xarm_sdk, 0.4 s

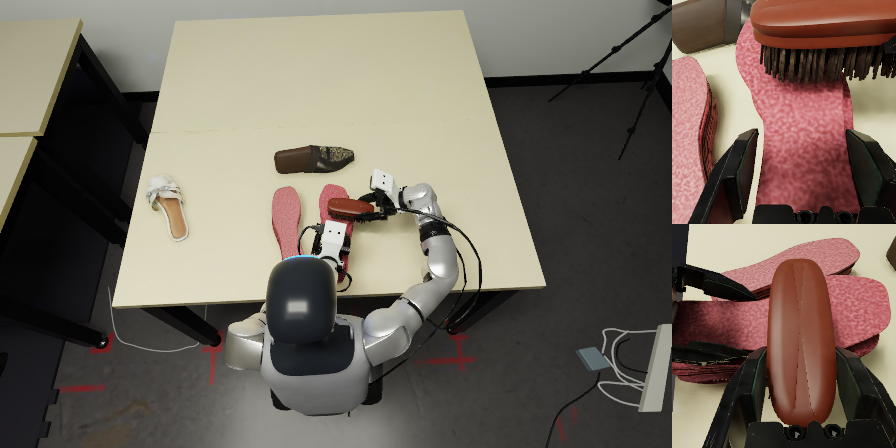R 350 -117 157, 16 85 -50, 98 -20 -3, 43. L 305 -50 110, 87 -15 -46, -22 -97 -10, 59. Camera -139 -43 1031, 46 -1 -89, -5 -100 -1
right.set_servo_cartesian([350.1, -117.2, 156.6, -176.5, -59.6, 75.5])
right.set_gripper_position(444)
left.set_servo_cartesian([304.6, -50.1, 110.3, -167.7, -61.9, -23.8])
left.set_gripper_position(611)

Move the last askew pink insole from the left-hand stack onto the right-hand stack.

right.set_servo_cartesian([344.3, -101.7, 152.9, -177.7, -59.8, 78.5])
right.set_gripper_position(0)
left.set_servo_cartesian([300.0, -59.1, 107.6, -167.5, -61.2, -24.0])
left.set_gripper_position(463)
